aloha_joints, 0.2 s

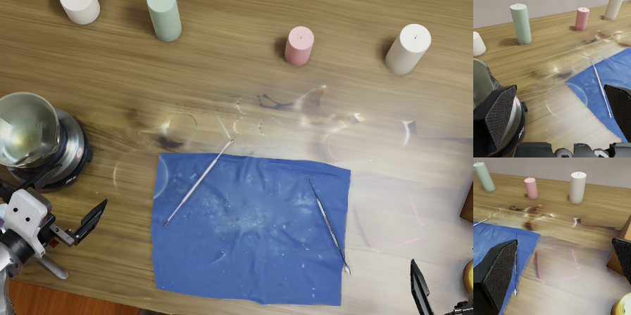R joints 6 -25 -58 -32 18 52 70, 229 -275 181, 88 38 -29, 38 -92 -6, 82. L joints 17 28 45 -38 -25 40 -54, 229 239 146, 85 -39 -35, -42 -91 0, 82. Camera 117 -16 973, 24 5 -97, 21 -98 0
[0.305, 0.483, 0.779, -0.656, -0.438, 0.705, -0.936, 1.00, 0.097, -0.440, -1.007, -0.567, 0.311, 0.905, 1.215, 1.00]

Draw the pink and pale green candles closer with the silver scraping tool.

[0.291, 0.523, 0.534, -0.683, -0.435, 0.678, -0.711, 1.00, 0.097, -0.440, -1.007, -0.567, 0.311, 0.905, 1.215, 1.00]
